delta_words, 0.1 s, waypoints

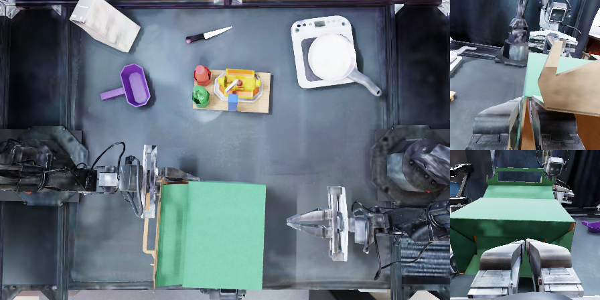R 140 693 -123, -100 3 0, 0 2 100, 0. L -70 698 -37, 99 14 -1, 1 -15 -99, 2. Camera 852, -1 100 4, 100 1 0

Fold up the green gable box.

R right 0 tipaway 0 L right 15 up 40 away 5 tipnear 2 cw 1 tipleft 9 close 2
